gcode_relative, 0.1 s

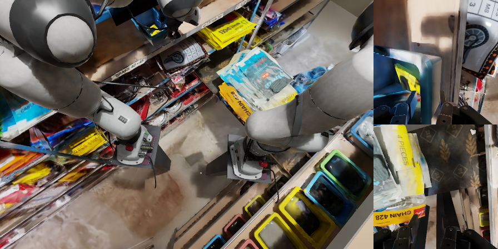R 295 -699 258, -13 21 -97, -86 -51 1, 39. L 478 194 306, 24 50 -83, -60 -60 -53, 38. Camera -189 5 887, 33 3 -94, 12 -99 1

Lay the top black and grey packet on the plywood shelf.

T1 G91 G1 X0.0 Y0.0 Z0.0 A0.0 B0.0 C0.0 S39.7
T2 G91 G1 X-12.7 Y-17.5 Z1.1 A1.2 B-1.8 C-0.2 S37.7
